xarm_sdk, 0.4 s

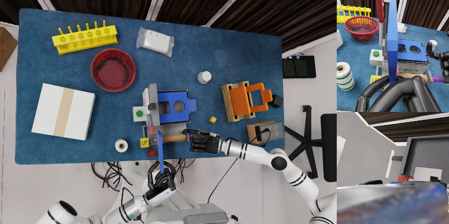R 321 -13 208, 40 77 50, 22 45 -87, 36, tips -12 95 122, -29 125 146, -26 72 85, -38 80 64, -56 81 57. L 226 84 178, 87 -2 -49, 7 -98 17, 8, tips 19 99 104, 47 114 133, 41 79 83, 54 82 67, 68 86 54. Camera 348 258 949, 6 -25 -97, 0 -97 25
right.set_servo_cartesian([321.3, -13.4, 208.3, -60.3, 0.7, -27.1])
right.set_gripper_position(316)
right.move_thumb(-11.7, 94.9, 121.9)
right.move_index(-28.7, 124.6, 146.5)
right.move_middle(-25.9, 71.6, 85.4)
right.move_ring(-37.6, 79.9, 64.4)
right.move_little(-55.8, 81.0, 57.0)
left.set_servo_cartesian([226.3, 83.6, 178.5, 160.5, -58.6, 21.0])
left.set_gripper_position(69)
left.move_thumb(19.5, 98.9, 104.0)
left.move_index(46.6, 113.9, 133.2)
left.move_middle(40.6, 79.1, 83.0)
left.move_ring(53.7, 81.6, 66.8)
left.move_little(68.0, 85.5, 54.2)

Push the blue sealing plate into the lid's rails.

right.set_servo_cartesian([329.4, -2.4, 220.2, -62.3, -14.2, -24.5])
right.set_gripper_position(370)
right.move_thumb(-11.6, 95.2, 121.5)
right.move_index(-28.7, 124.1, 146.4)
left.set_servo_cartesian([229.0, 92.2, 147.7, 170.7, -58.8, 14.0])
left.set_gripper_position(0)
left.move_index(46.5, 113.6, 133.1)
left.move_middle(40.5, 79.1, 83.0)
